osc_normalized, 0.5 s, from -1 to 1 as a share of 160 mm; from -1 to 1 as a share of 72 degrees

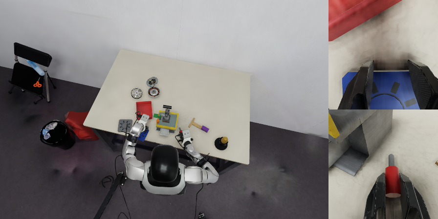R 321 -105 12, 87 33 -37, 35 -94 -1, 17. L 349 158 12, 45 -15 -88, -35 -94 -2, 39. Camera -149 8 1193, 48 1 -88, 6 -100 2

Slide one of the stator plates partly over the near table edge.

[0.000, 0.000, 0.000, 0.000, 0.000, 0.000, 1.00, -0.079, 0.014, 0.024, -0.001, 0.002, -0.033, 0.08]
